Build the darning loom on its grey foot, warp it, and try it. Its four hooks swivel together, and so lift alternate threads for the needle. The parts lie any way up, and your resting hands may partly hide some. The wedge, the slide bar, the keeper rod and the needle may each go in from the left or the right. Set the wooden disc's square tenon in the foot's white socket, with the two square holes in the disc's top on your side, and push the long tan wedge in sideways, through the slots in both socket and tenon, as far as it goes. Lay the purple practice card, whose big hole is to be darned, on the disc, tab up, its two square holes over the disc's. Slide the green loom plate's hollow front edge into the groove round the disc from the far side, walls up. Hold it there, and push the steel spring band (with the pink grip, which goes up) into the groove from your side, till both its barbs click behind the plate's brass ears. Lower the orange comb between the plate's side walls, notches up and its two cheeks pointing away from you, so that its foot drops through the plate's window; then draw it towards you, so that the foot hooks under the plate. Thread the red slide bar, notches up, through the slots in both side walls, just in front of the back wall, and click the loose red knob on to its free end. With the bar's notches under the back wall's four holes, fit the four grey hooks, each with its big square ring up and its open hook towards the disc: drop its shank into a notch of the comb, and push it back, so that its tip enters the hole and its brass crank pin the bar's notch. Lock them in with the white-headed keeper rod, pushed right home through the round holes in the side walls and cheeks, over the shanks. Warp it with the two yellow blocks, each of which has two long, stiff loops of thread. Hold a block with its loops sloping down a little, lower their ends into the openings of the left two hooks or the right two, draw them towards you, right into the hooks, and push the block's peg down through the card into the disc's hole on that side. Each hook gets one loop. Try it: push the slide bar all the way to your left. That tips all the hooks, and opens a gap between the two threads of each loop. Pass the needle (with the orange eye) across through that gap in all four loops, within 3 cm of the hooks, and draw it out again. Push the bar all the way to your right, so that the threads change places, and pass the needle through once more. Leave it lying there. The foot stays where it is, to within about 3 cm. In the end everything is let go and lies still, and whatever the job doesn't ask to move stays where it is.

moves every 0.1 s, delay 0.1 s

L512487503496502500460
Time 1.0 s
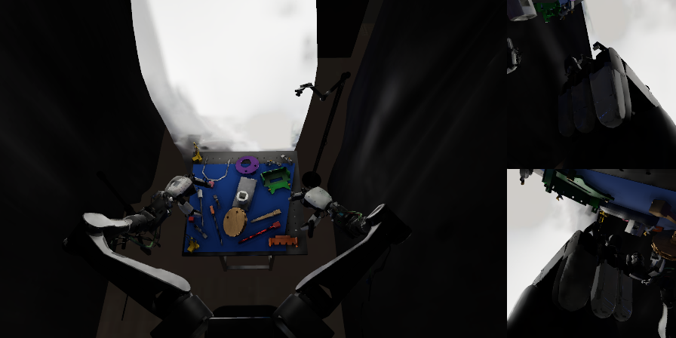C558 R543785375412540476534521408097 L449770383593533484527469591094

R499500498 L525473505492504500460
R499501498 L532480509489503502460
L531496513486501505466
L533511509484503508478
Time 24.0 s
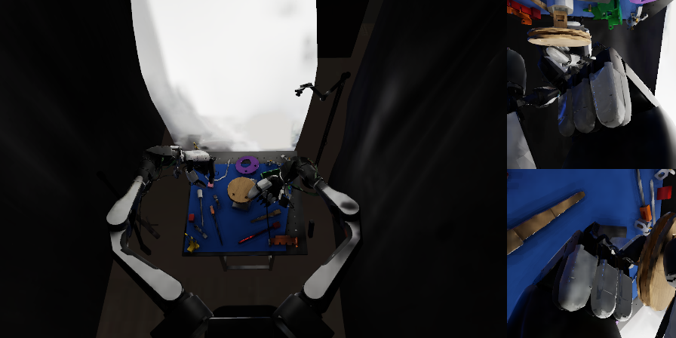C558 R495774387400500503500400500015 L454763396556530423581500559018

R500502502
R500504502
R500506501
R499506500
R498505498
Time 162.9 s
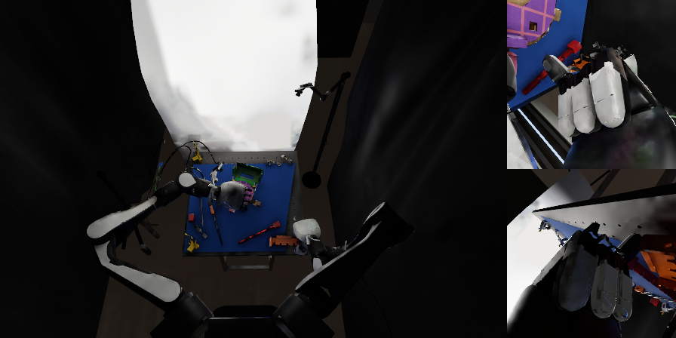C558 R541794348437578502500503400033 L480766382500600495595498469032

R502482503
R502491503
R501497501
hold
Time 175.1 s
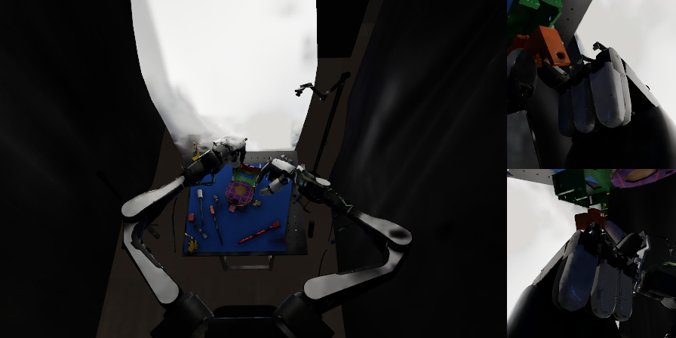C558 R506755389404508475524483404041 L486765420567571477531501595003

R516505492508485497500
R515505492507487497500
R512504494505490498500
R509503495503493499500
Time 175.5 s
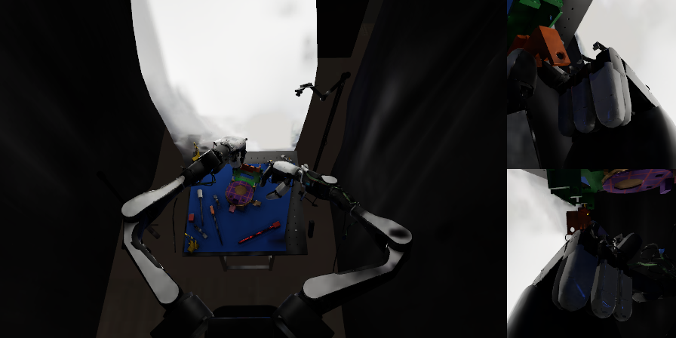C558 R511757385410514458541491409041 L486765420567571477531501595003

R508504496503494498500
R507503496502495498500
R507503497502496499500
R507502497502496499500
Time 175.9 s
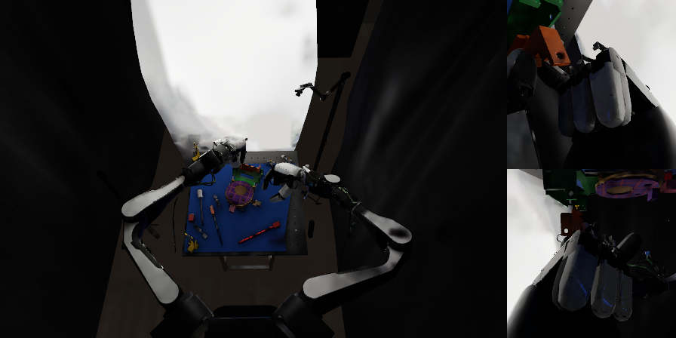C558 R513758383414518452548493412041 L486764420567571477531501595003

R507503497501496499500
R506502497502496499500
R504501499
hold
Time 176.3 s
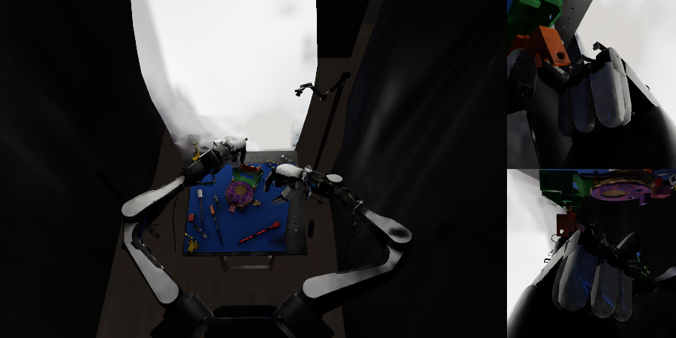C558 R515759381417519448552494415041 L486764420567571477531501595003

R501500502
R501500502
R501500502
hold
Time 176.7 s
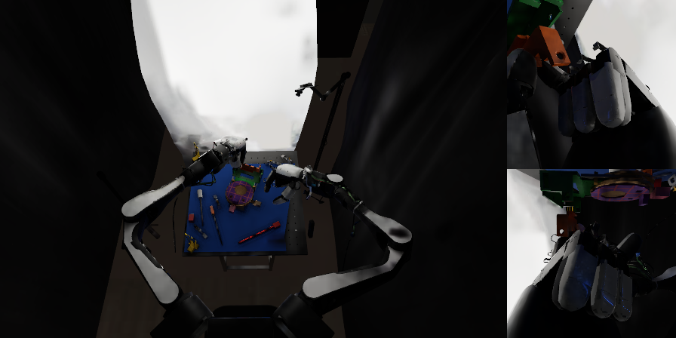C558 R515759382417519448552494415041 L486764420567571477531501595003

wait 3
L500504500
L501507499501500500500
L501507499
L499507498
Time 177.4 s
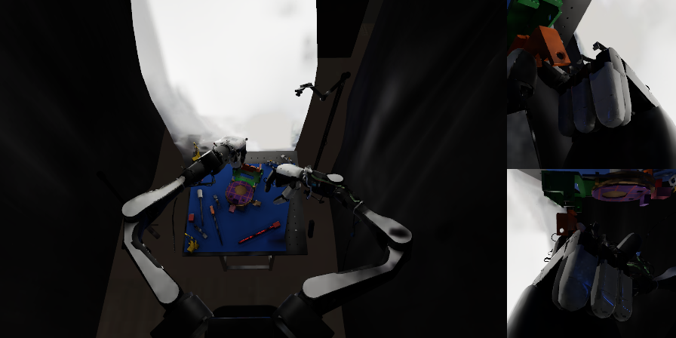C558 R516759382417519448552494415041 L486766420567571478531500595003

L499507499
L500506499
L501506498
L501504499
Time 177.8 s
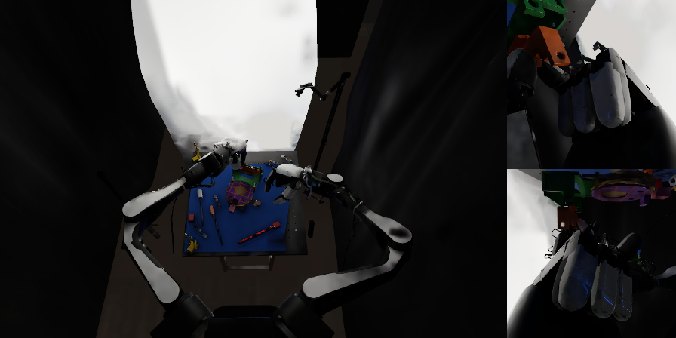C558 R516759382417519448552494415041 L486768420567571478531500595003

L501502499
hold
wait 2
L499506499
L499510500
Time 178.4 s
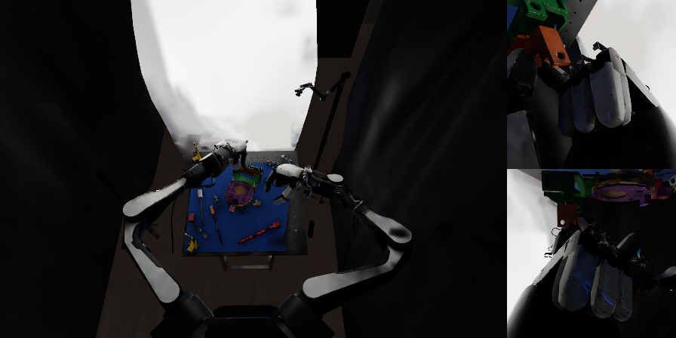C558 R516759382417519448552494415041 L487769420567571478531500595003

L499513499
L499513499
L499511499
L499508499501500500500
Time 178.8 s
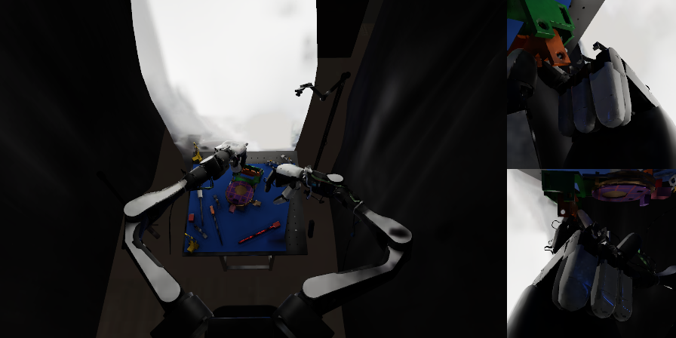C558 R516759382417519448552494415041 L486773419567571478531500595003

L499506499
L499505499
L500506499
L500507500
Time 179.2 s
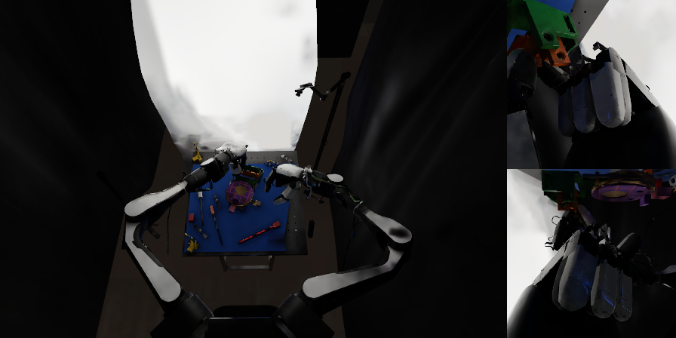C558 R516759382417519448552494415041 L486775419567571479531499595002

L499508500
L500507500
L499505500
L499503500
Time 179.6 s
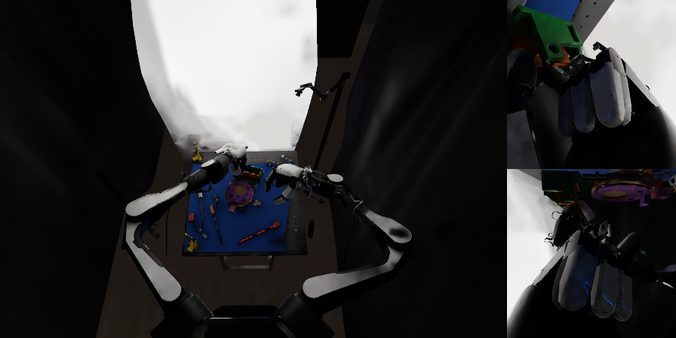C558 R516759382417519448552494415041 L486778419567571478531499595002

L499502500
L499502500
L498502501
L499502500
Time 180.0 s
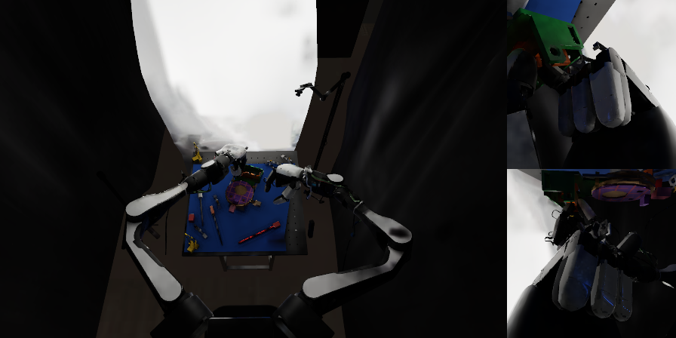C558 R516759382417519448552494415041 L486778419567571479531499595002

L499501500
L499501500
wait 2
L498502497
L497502494500500501500
L498502494
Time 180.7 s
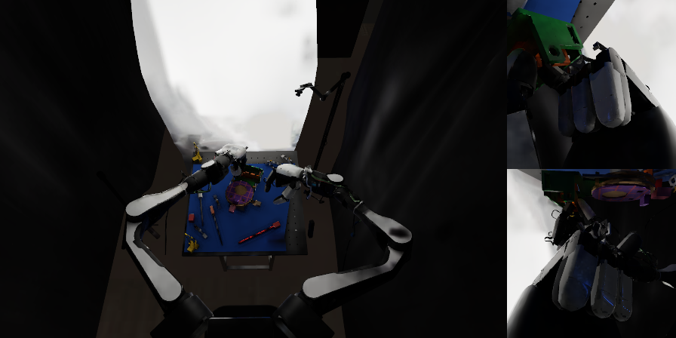C558 R516759382417519448552494415041 L486778419567571479531498595002

L498502494
L498502495
L498501495
L499501495
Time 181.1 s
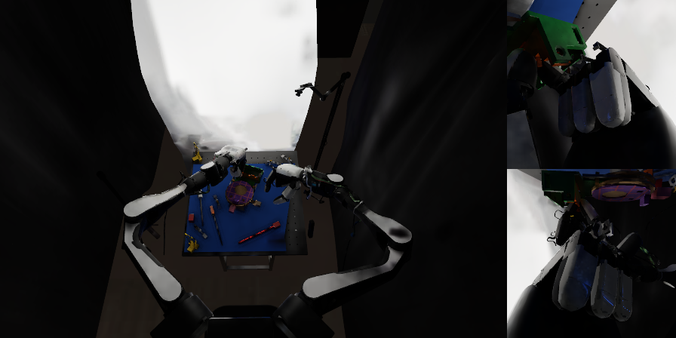C558 R516759382417519448552494415041 L486778417567571479531498595002

L499502496
L499503496
L499503496
L499503497
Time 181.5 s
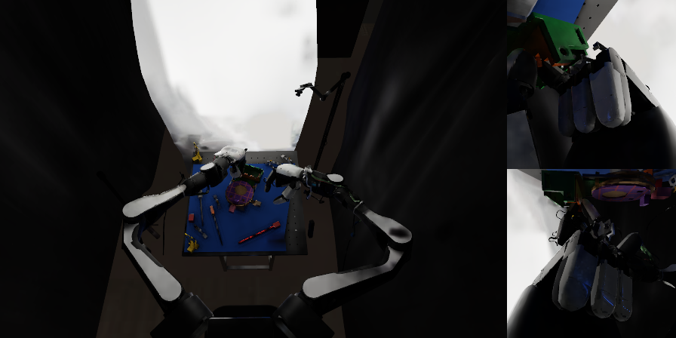C558 R516759382417519448552494415041 L485778417567571479531498595002

L500503498
L500503498
L500503498
L500503498
L500502498
L500502498
L500502498
L500502498
L500502498
L500502498
L500502499
L500502499
L500502499
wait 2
L500500500499500501520
L501498501499500501520
L501498501499500499515
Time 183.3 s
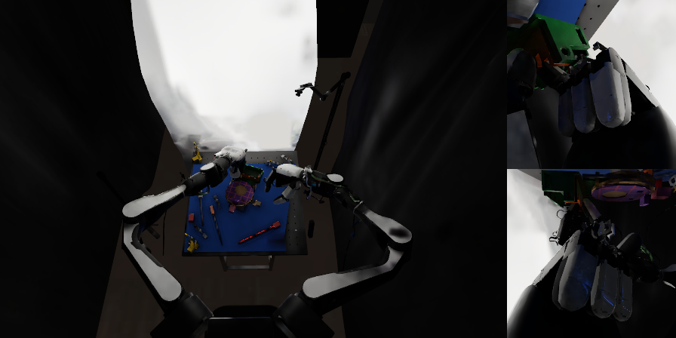C558 R516759382417519448552494415041 L485780415565572477532501595009

L502492505501500498510
L501491506502500498507
L501491506502499498506
L501491506502499498505
